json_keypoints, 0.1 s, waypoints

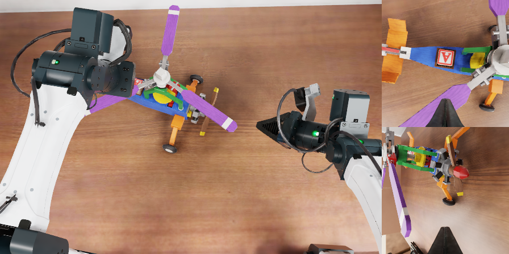R 301 -140 173, 42 76 -49, 0 -54 -84, 0. L 390 165 246, 46 -10 -88, -21 -98 0, 0. Camera 24 20 904, 36 0 -93, -3 -100 -1
{"right": {"points": [251.0, -231.7, 232.1, 301.4, -134.8, 181.3, 301.3, -145.7, 164.5]}, "left": {"points": [335.0, 176.2, 351.7, 388.3, 154.9, 245.8, 392.4, 174.5, 245.9]}}

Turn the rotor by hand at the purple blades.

{"right": {"points": [251.1, -231.4, 232.2, 301.2, -134.5, 181.1, 301.1, -145.4, 164.3]}, "left": {"points": [340.2, 179.7, 332.9, 388.9, 160.5, 224.4, 392.7, 180.1, 224.6]}}
